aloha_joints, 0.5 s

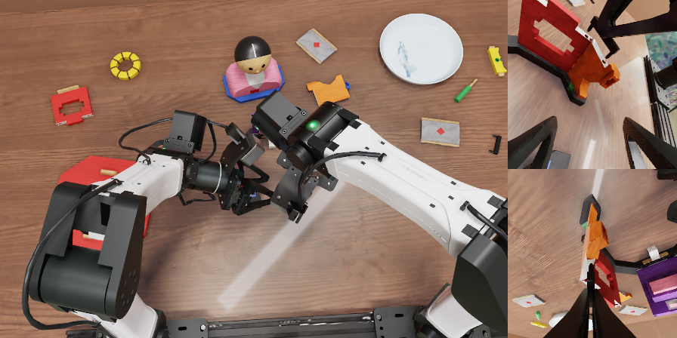R joints 41 102 79 -65 14 -105, 287 -60 117, 25 -15 -96, 55 83 1, 5. L joints -15 102 47 -19 61 34, 260 28 78, -10 -89 -43, -80 -19 57, 60. Camera 30 52 850, 33 0 -94, -6 -100 -2
[-0.265, 1.789, 0.819, -0.331, 1.071, 0.586, 0.64, 0.722, 1.773, 1.379, -1.126, 0.249, -1.840, 0.05]

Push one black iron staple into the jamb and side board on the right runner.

[-0.265, 1.789, 0.819, -0.331, 1.071, 0.586, 0.65, 0.718, 1.773, 1.343, -1.094, 0.239, -1.852, 0.00]
